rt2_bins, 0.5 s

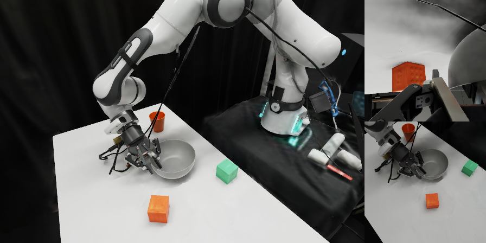R 563 -72 58, -19 78 -59, -98 -17 9, 32. Camera 705 357 554, -43 -71 -56, -85 53 -2

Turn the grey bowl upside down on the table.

0 128 128 128 128 128 129 255
